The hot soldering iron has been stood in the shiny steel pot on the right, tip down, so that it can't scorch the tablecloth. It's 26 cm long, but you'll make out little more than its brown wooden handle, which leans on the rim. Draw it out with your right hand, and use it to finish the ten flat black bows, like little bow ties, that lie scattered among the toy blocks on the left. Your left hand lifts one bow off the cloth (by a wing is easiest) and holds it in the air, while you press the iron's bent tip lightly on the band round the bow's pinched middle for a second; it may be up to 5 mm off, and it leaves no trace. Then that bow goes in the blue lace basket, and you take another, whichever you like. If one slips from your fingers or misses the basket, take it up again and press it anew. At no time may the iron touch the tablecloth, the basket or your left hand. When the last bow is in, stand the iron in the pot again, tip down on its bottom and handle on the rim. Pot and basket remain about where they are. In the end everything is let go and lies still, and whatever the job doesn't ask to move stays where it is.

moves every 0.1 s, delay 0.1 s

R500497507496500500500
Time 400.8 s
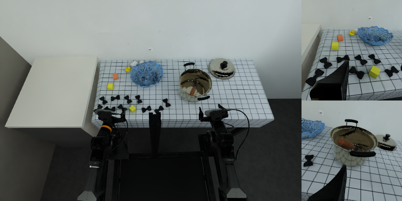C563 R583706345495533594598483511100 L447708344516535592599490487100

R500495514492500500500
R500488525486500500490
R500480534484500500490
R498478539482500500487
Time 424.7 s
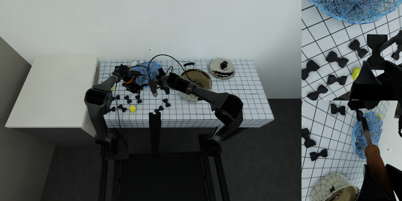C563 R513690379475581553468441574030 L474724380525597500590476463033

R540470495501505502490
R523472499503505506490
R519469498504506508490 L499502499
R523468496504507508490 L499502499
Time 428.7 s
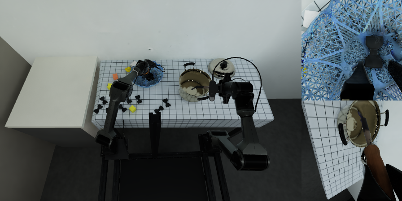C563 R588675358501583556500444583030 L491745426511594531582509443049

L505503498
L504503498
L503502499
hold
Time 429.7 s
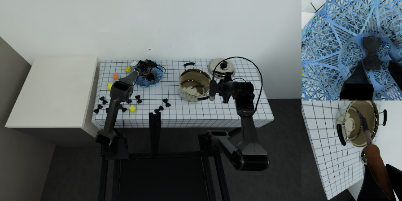C563 R589674358501582557501443582030 L492745425511594531581509442050

L505451470497506501500
L506456462496506501500
L507467458496506500500
L508478457495506500500
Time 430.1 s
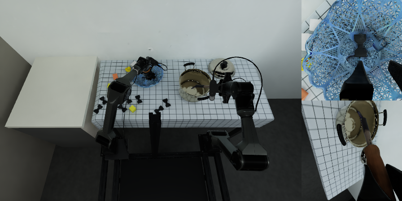C563 R589674358501582557501443582030 L494730416512595529578510438050

L508488454495506500500
L508494453495505500500
L508498452496505500500
L510500454497504500500
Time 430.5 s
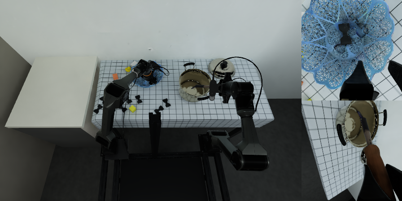C563 R589674358501582557501443582030 L496727404512596524574507433050

L510501455498504499500
L510501456498503499500
L509504457498503499500
L509506457498503499500
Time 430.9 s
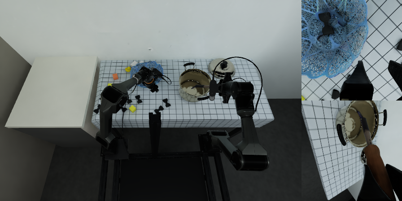C563 R589674358501582557501443582030 L499728389513597520570506429050

L508508457498503499500
L508510458498504499500
L507512459498503499500
L506513462498503499500
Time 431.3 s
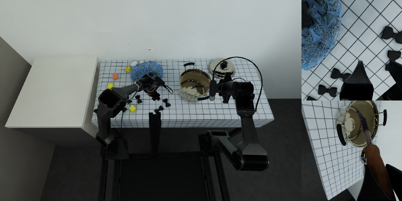C563 R589674358501582557501443582030 L502731373514598517566503425050

L504509473
L504508478499502500500
L503507481
L503507482
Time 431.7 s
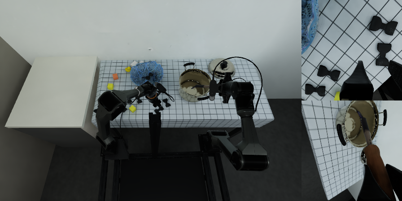C563 R589674358501582557501443582030 L504734366514598515564502424050

L501506484499501500500
L500504487
L500503490
L500502490
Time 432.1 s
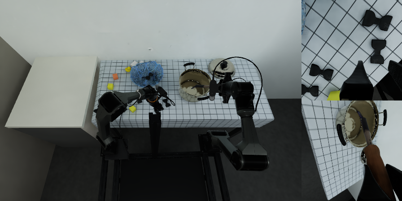C563 R589674358501582557501443582030 L505736361514598514563502423050

L500503490500501499500
L500503490
L500503491
L500502493
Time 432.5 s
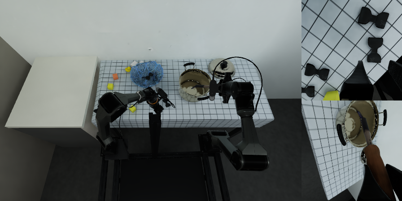C563 R589674358501582557501443582030 L506738358515598514563501422050

L499501495
L498500497
L497499498
L497499498
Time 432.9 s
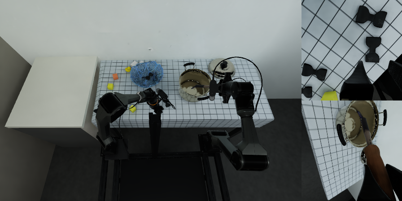C563 R589674358501582557501443582030 L506738358515598514563501422050

L498499498
L498500498
hold
hold
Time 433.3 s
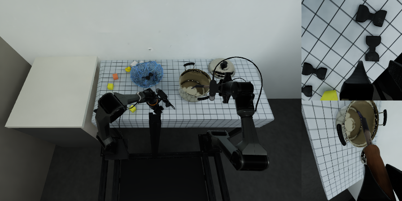C563 R588674358501582557501443582030 L505738357515598514563501422050

hold
hold
L501509499
L502517497
L503520497
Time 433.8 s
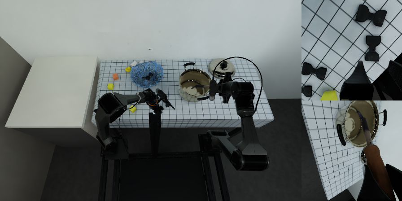C563 R589674358501582557501443582030 L506739357516598515563501422050

L501521497
L500519498
L500517498
L500516498
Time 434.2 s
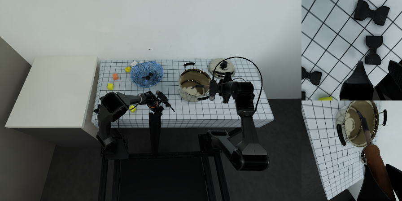C563 R589674358501582557501443582030 L506744356516598515563501422050

L499515499
L499513499
L499512499
L498511499
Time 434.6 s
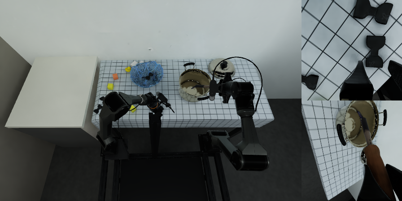C563 R589674358501582557501443582030 L507747356516598515563501422050

L498510498
L498508498
L498507499
L498506499
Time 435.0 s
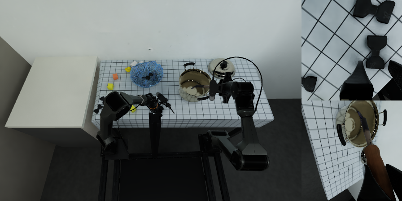C563 R589674358501582557501443582030 L507748356516598515563501422050

L498506498499499501495
L499504499499499501495
L499502499500499501494
L500501500
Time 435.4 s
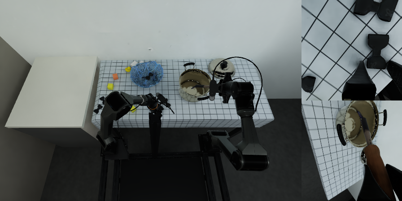C563 R588674358501582557501443582030 L506749356515598514563501423045

L500500500500500500495
hold
L500500500500500500460
L500500500500500500460
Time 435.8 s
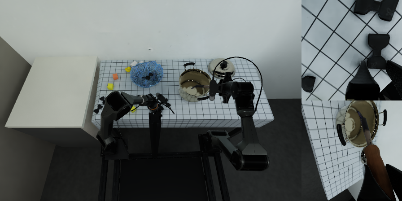C563 R588674358501582557501443582030 L506749356515598515563502423032

L500500500500500500468
L500500500500500500468
L500500500500500500468
hold
L500490500
L499479501499499499490
R492496503500498500490 L494467504497494498490
R483492506500497500490 L491457509495490496490
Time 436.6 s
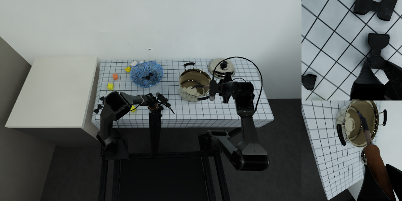C563 R588674359500582558501442582030 L506746356515598514564501423032

R481491507500497500490 L490460511495489496490
R475492509499497500490 L483468515495488496490
R469492512499495500490 L477474519494488496490
R464492514498495500490 L473477522494488496490
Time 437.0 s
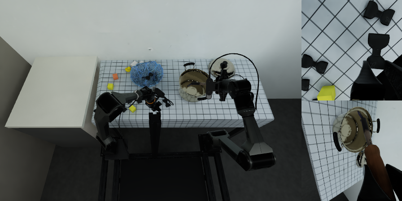C563 R579669361496580560496440580030 L500736360516598510573494432032

R461496515499495500490 L471479523494488495490
R460501515499495500490 L471480524495489495490
R460505516499494499490 L470482524495489495490
R473504512500496499490 L480485517497492496490
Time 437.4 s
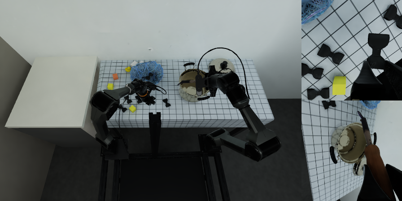C563 R566669365491582557490443581030 L491732367519598505581487443032

R472504514501496500490 L480486516497492496490
R467507515501495500490 L478485518496492496490
R460509518501494500490 L474483522495491496490
R470507514502496500490 L480486516496493497490
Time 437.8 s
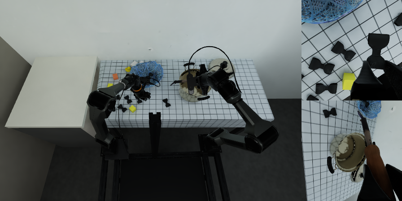C563 R556671368487582556485443581030 L483728374523597504586482452032

R470507514502496500490 L483490513496494497490
R466508515502495500490 L484492512496494497490
R459509517502494500490 L482492513496493497490
R469507513502495500490 L486493510497495498490
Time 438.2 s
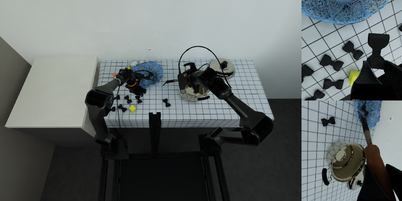C563 R545674372484582555480442579030 L478726378525597502589479459032

R469507513502495501490 L490494507498496498490
R466507514502495501490 L492495506498497498490
R459509517502494501490 L492494506498497498490
R469507513502495500490 L494495505498498498490
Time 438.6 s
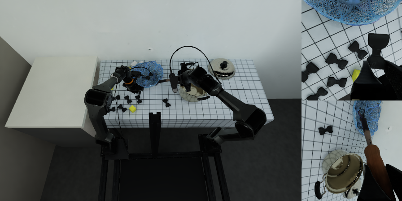C563 R535677376480581555476442578030 L474725380526597502590477463032

R469508512502495500490 L497496503
R468508512502495500490 L499497501
R465508513502494500490 L500497500
R475506509502496501490 L500497501
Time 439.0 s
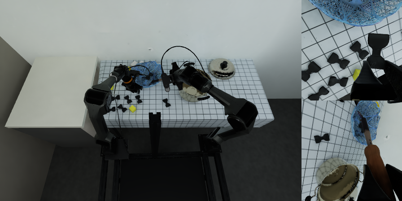C563 R525680379476581554472442576030 L474724381526596501590476463032

R479506507 L500497501
R481506505
R481507505
R483506504
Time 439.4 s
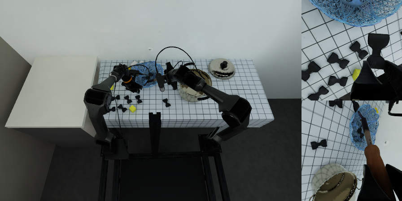C563 R520682381475581553471441575030 L474724381527596501590475464032

R486505504
R487504504
R488504503
R489504503
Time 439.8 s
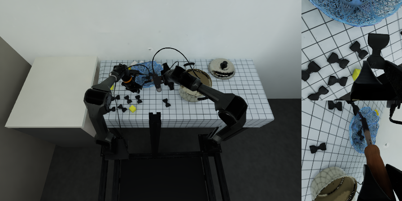C563 R516684381475581553471441575030 L474724381527596501590475464032

R489504503
R490503503
R492501502
R495500502
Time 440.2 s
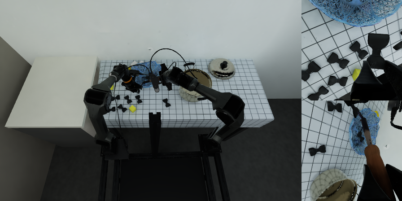C563 R514685382475581553471441575030 L474723381527596501590475464032

R496499502
R497499501
R497499501
R497500501
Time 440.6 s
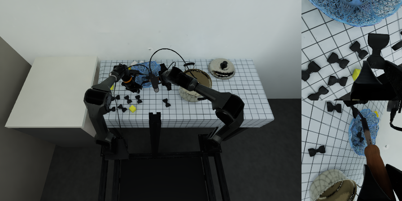C563 R513685382475580554471441575030 L474723381527596501590475464032

R498500501
hold
hold
hold
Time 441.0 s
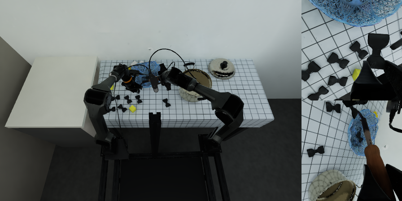C563 R513685382475580554471440575030 L474723381527596501590475464032

R496505497
R493509495
R493511495
R496513495
R500514496
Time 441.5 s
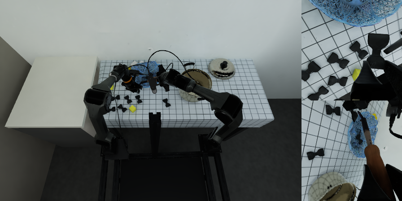C563 R510686381474579555471439574030 L474723381527596501590475464032

R501513497
R502512497
R502512498
R503512498
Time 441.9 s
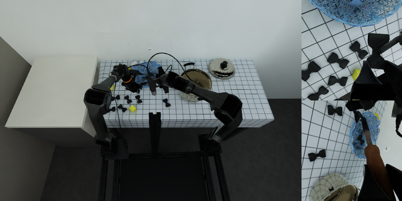C563 R510690380475579555471439574030 L474723381527596501590475464032

R503509498
R502506498
R502504498
R502503499
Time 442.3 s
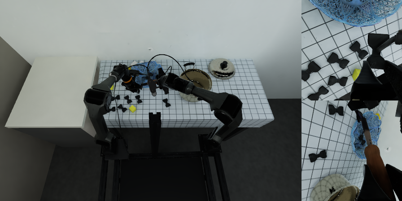C563 R510691380474579555471439574030 L474724381527596501590475464032

R502503499
R503503499
R502503499
R502503499
R502502499
R502502499
R502502499
R502501499
R502501500
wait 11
R505490500
R510480501
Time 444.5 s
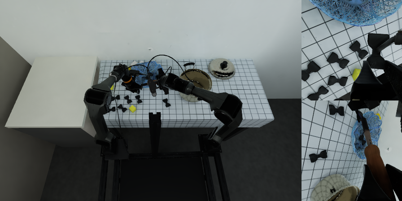C563 R510692380474580555471439574030 L474724381527596500590475464032

R522475497
R532472496500502500490
R536472495501503502490
R537475493501505503490
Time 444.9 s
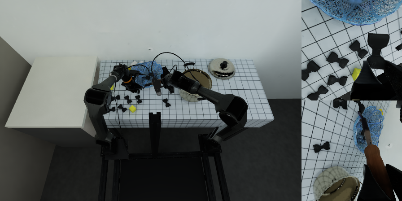C563 R520686378478582554469442575030 L474724380527596500590475464032

R538479491501507503490
R539481490501507502490
R527485493501506503490
R527485493501506503490 L502501508501498501490
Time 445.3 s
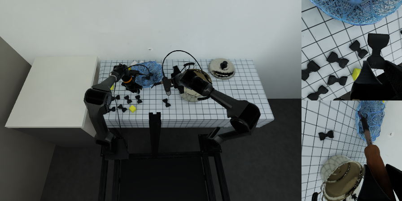C563 R533681374482582555474443578030 L474724380527596500590475464032

R529484493501506503490 L504502515502496501490
R536482491501507502490 L506503520502495502490
R527485494502505502490 L504506515501496502490
R527485493502505502490 L507508521501494502490
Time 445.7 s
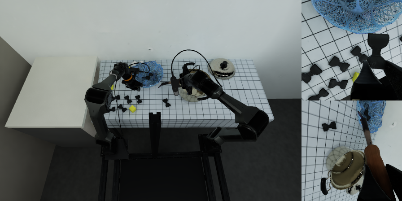C563 R543678372486582555478443579030 L474723385527596504591476467032

R530485492502505503490 L510508529502493502490
R536483490501507503490 L513508537504491503490
R526486493501505502490 L510508527503493503490
R526486493501505502490 L510509527503492503490
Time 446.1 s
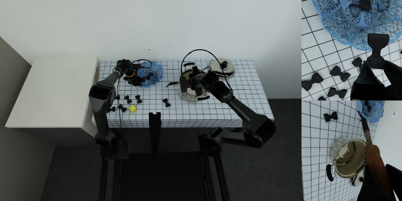C563 R555674368490582556483443581029 L477724396524596511594479474032

R530486492502506502490 L511509531503491503490
R536484491502507502490 L514509538504490503490
R527486493502505502490 L511509528503493502490
R527490493502505502490 L510512526503493502490
